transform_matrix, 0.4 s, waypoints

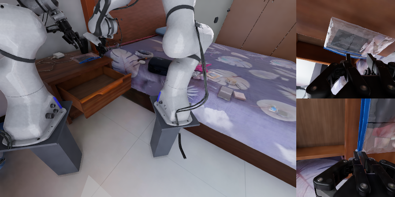R 593 93 409, 19 13 -97, 69 68 23, 12. L 574 241 481, -23 -46 -86, 91 -42 -2, 42. Camera -445 -26 814, 73 -24 -64, -22 -97 11
right matrix: -0.696 0.691 0.193 0.593 0.717 0.685 0.133 0.093 -0.040 0.231 -0.972 0.409; gripper: 0.012
left matrix: 0.346 0.909 -0.230 0.574 0.786 -0.415 -0.458 0.241 -0.512 -0.022 -0.859 0.481; gripper: 0.042

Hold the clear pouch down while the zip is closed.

right matrix: -0.696 0.695 0.179 0.596 0.716 0.689 0.110 0.102 -0.047 0.205 -0.978 0.382; gripper: 0.000
left matrix: 0.373 0.906 -0.200 0.587 0.799 -0.423 -0.428 0.243 -0.472 0.000 -0.882 0.428
